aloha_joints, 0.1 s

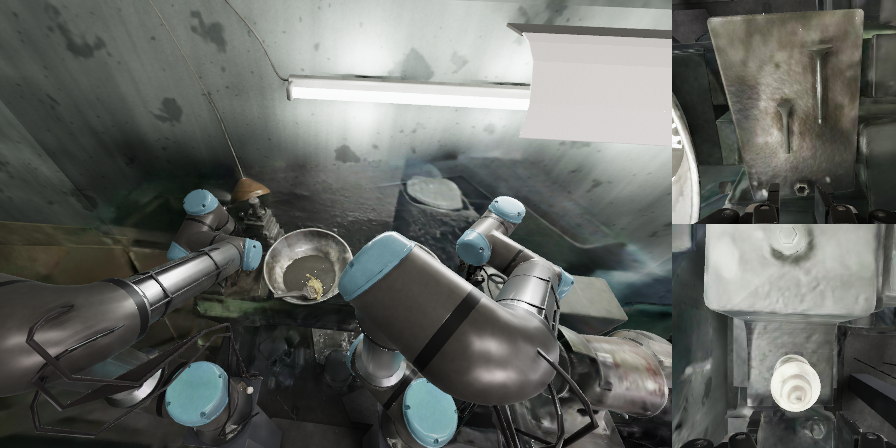R joints 46 -96 123 -117 -90 -134, 388 -438 93, 0 -1 -100, -100 0 0, 54. L joints 82 -95 132 -142 -94 -4, 452 302 69, 25 -10 -96, 9 99 -8, 28. Camera -122 -42 847, 68 3 -73, 7 -100 2
[1.427, -1.664, 2.305, -2.479, -1.636, -0.070, 0.32, 0.805, -1.673, 2.139, -2.045, -1.569, -2.336, 0.62]

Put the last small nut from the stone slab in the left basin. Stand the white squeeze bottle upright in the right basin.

[1.389, -1.720, 2.421, -2.726, -1.552, -0.032, 0.35, 0.805, -1.673, 2.139, -2.044, -1.569, -2.336, 0.62]
